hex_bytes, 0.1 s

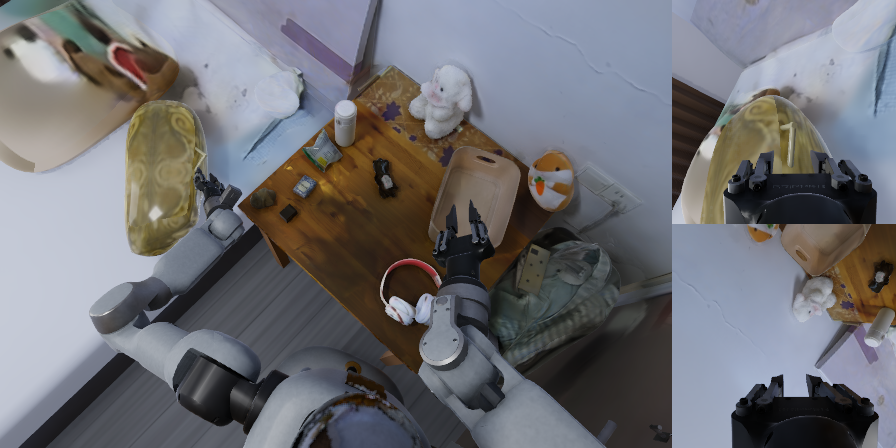R 220 694 270, 20 40 89, -82 57 -7, 27. L -420 1245 608, -39 46 80, 67 74 -10, 45. Camera 1268, 0 94 33, 100 0 0

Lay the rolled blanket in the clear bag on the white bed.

800800800800800800BE38297EB7A88268197F78FF
